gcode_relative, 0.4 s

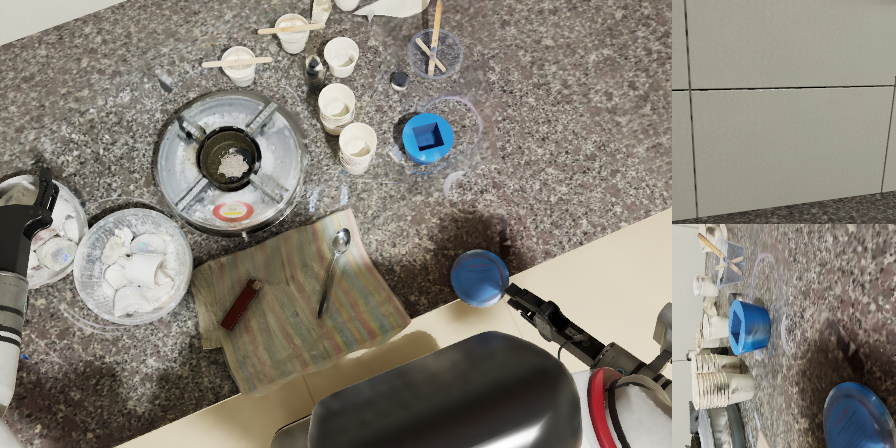R 138 -236 50, 84 33 -44, -40 -18 -90, 30. L 515 330 198, 93 -26 -27, -26 -97 3, 63. Camera 128 54 954, 23 -10 -97, -39 -92 0

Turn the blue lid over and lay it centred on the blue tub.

T1 G91 G1 X-15.7 Y-2.3 Z-24.0 A3.9 B-8.4 C-6.0 S56.2
